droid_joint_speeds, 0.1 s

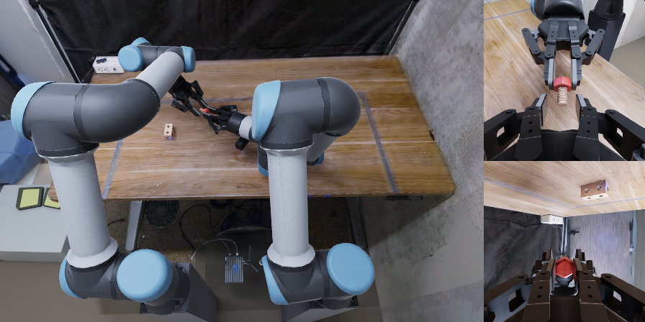R joints -175 -49 122 -238 -41 -192, 549 115 163, 57 80 -17, -82 58 0, 21. L joints -185 -55 78 -78 -135 135, 577 153 159, -48 -67 -57, -82 58 1, 34. Camera -145 -2 947, 53 1 -85, -3 -100 -3

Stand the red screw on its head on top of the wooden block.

[0.00, 0.00, 0.00, 0.01, 0.00, 0.00, 1.00, 0.00, -0.01, 0.01, -0.01, 0.01, -0.01, 1.00]
